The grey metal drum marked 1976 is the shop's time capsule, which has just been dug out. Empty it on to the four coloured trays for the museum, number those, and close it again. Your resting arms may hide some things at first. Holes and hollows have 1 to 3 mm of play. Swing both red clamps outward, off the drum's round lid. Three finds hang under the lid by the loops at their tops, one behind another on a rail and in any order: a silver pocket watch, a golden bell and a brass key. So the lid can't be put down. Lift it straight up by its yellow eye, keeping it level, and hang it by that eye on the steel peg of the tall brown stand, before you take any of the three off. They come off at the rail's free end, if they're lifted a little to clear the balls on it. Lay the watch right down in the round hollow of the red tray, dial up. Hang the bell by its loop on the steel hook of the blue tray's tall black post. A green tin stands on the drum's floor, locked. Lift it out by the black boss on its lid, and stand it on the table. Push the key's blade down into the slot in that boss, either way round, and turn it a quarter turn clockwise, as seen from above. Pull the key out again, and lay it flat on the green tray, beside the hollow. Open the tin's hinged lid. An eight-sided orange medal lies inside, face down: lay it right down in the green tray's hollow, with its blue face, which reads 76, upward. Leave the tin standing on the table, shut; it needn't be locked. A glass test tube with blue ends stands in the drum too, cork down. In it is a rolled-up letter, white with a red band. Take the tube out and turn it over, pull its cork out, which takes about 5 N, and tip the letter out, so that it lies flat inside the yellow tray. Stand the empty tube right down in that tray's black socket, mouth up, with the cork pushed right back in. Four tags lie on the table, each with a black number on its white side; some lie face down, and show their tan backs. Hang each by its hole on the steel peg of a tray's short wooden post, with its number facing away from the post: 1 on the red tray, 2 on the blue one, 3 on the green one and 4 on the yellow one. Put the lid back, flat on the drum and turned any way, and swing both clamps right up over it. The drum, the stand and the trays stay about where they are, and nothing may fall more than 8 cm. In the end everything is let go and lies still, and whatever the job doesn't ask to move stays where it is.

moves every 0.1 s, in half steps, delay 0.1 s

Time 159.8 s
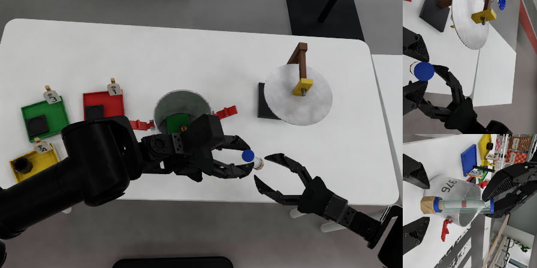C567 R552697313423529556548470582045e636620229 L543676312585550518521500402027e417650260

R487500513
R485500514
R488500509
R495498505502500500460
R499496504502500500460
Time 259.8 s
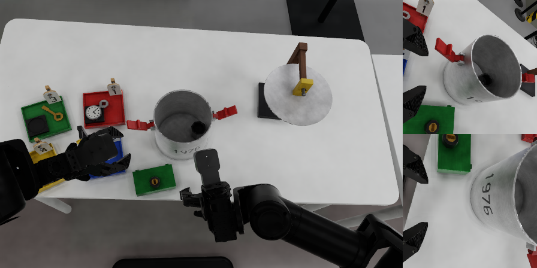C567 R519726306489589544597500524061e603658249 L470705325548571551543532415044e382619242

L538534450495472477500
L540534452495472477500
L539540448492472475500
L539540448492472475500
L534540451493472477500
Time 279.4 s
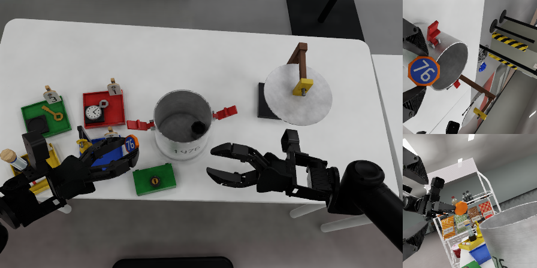C567 R518680311402504517497593463059e621643244 L474690323574529561567456440043e379625228

R525468500511504477500 L439506522484484512490
R525472502511502479500 L442502524486486511490
R524476507511502479500 L442502524486486511490
R528478516513504474500 L438504525484484512490
R524478517513504476500 L441504522486484511490
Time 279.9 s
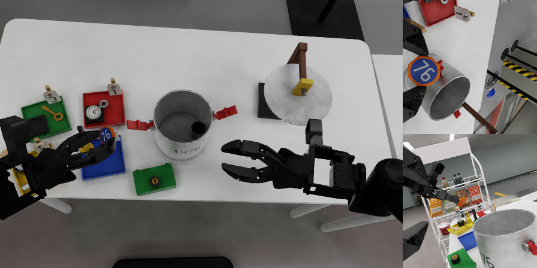C567 R525675312405523522517594471059e630630239 L458692328561546565579456457043e377618226

R523480521513504478493 L440504524486484511490
R527486527513504476493 L434506526484482512490
R527488527511504479494 L436502527486484511490
R527488527511504479492 L438504525486484511490
R530490530513506474494 L432506526485482514490
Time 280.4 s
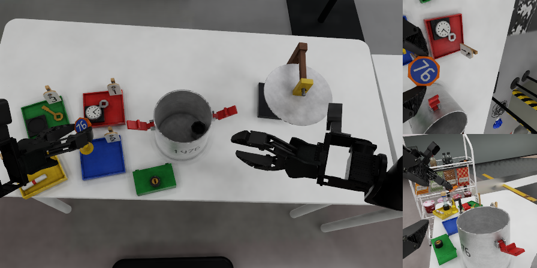C567 R532672318413540528535591480053e634622237 L443694334545561565589460476043e376614226

R527486529513506476500 L438504525486484511490
R525486527513504476500 L440502526486484511490
R528488531513504474500 L435508528484482512490
R525486529513504478500 L442504526486484511490
R527486529513504478500 L442516524484484512490
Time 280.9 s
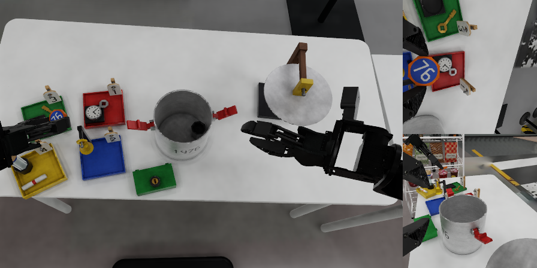C567 R539671325425555537555583487049e635617236 L426697340527574561595469496043e377614230

R532488530513504474500 L442528524482482512490e516530531
R525486529511504479500 L451528520486484511490e515530527
R523486528511504479500 L460536515488484509490
R527488529513504474500 L458552514484482510490
R523486528513504478500 L462550513484484510490
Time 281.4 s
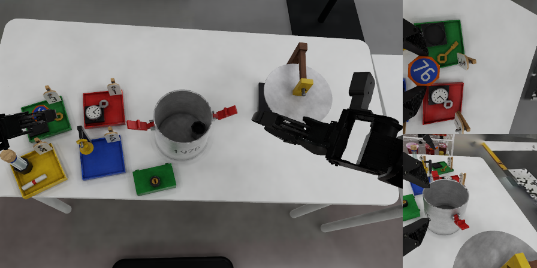C567 R547669332441566546571569492049e636615237 L413705345510584553597480514043e381620238

R523486528513504478500 L460552511484484512490
R525488529513504476500 L458556512482482512490
R521484528511504479500 L463554511484484510490
R523486528511504479500 L463554511486484509490
R525486529513504476500 L461560509486484511490
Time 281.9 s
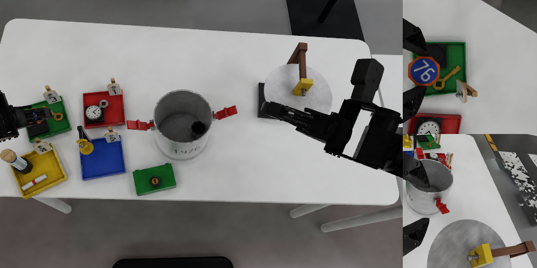C567 R554668339458572555585553495049e635615239 L404718349494591541595493531043e388627249

R522488526511504479500 L466556506486488509490
R527488527513504476500 L480560501491492504490
R540490530515504468500 L488566501
R544494523517504465500 L495548495
R547498516517506467500 L496520493
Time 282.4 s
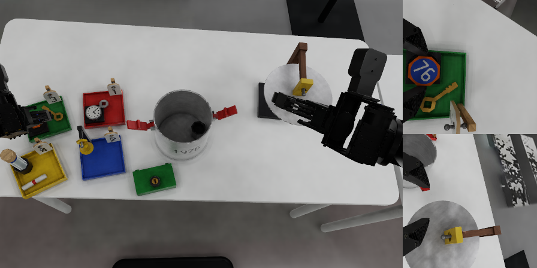C567 R564666346480573566595530496049e633617242 L399732351486593534592500538043e396632257

R548502511515506468500 L497502497
R545504510514504470500e498512499
R530506505508502480500
R514512509504502489500
R509512514503502493500
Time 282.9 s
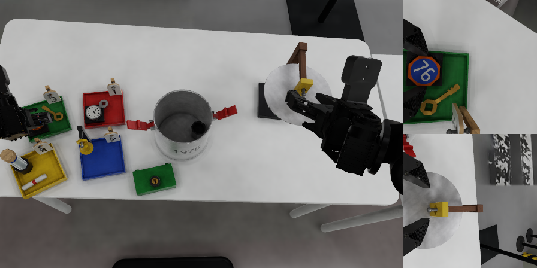C567 R575666350500567574600506494049e633619242 L398733350486593534592500538043e397633257

R509516514501502496500
R509514512501500496500
R509512510501500496500
R506510509
R506510509501500496500
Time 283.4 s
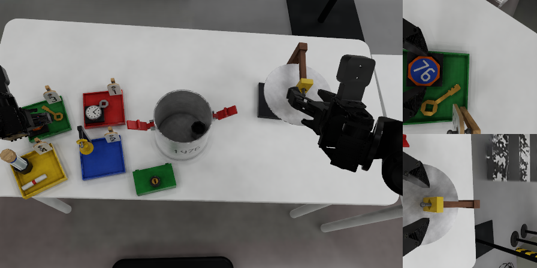C567 R577668353504565576600502494049e632621243 L398733350486593534592500538043e397633257

R507510511
R504508507501500498500
R501502504
hold
hold
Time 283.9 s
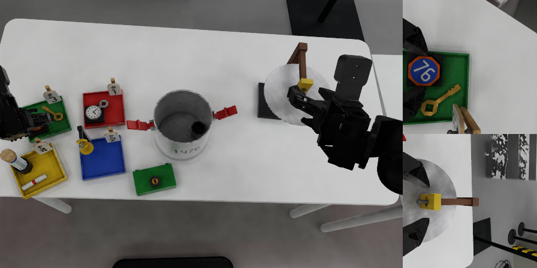C567 R578669355506564577600499493049e631622244 L398733350486593534592500538043e397633257

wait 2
L498506500
L498512499
L498512499
L500510500
L500508502
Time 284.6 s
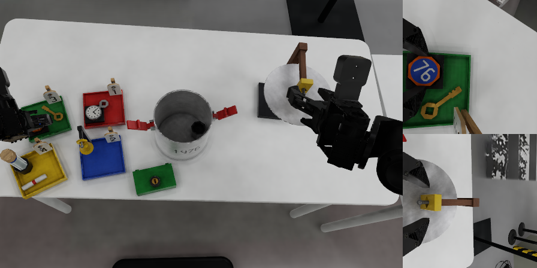C567 R578670355506564577600499493049e631622244 L398735349486593533592500538043e397633257

L502510501
L502510500
L502506500
L502504500
L501504498
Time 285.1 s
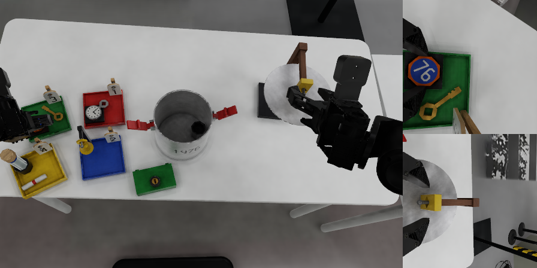C567 R578670355506564577600499493049e631622244 L398736350486593534592500539043e398634257

L501506498
L501504498
L501504498
L501504498
L501504498
L501502498
L501498498
L501500498
L501502498
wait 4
R500512510 L500502500500502502514
R501522522 L500502500500502502513
R502528526 L500500500500500500511
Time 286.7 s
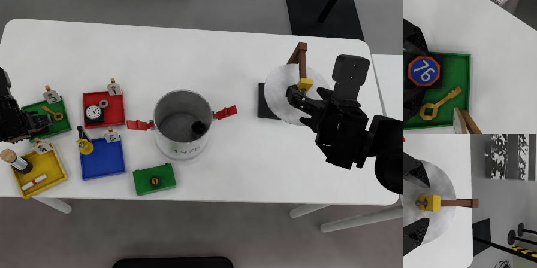C567 R578671356505564577600499494049e631623245 L398736350486593534593501538047e398634257

R502526526 L502498501500500500506
R502512518498500499460 L500480502
R503502505498500499460 L500468502
R503494503500502500460 L497464507
R499496502500500500471 L499470506
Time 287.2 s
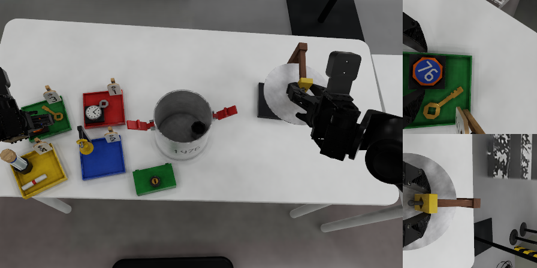C567 R578675360506565576600498493029e628626248 L398734349485593533593501538055e396633256

R499496502500500500471 L499476506
R499496502500500502471 L499480504
L499480504
L499480504
L499478506
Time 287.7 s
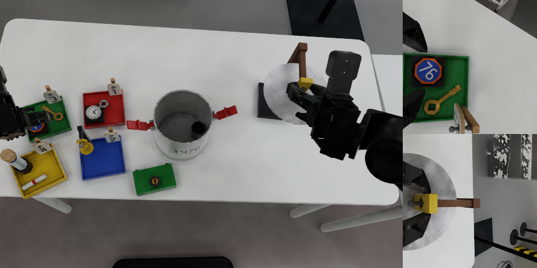C567 R578675360506565576600499493030e628626248 L398729349485593533593501538055e395631255

L499484504
L499490504
L499494504
L499494504
L499494504
L499496502
